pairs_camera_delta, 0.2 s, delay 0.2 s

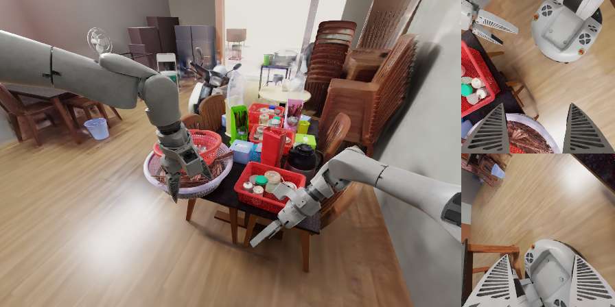R 112 307 668, -63 72 28, 56 16 82, 119. L -124 114 610, 9 73 67, -79 47 -40, 119. Base. Camera 746, 1 -81 -58

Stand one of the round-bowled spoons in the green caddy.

R: position x=-37 y=-72 z=+0 rotation rx=+10.9 ry=-7.1 rz=-10.0 | L: position x=+0 y=+0 z=+0 | base forward=+0 left=+0 turn_left=+0.0
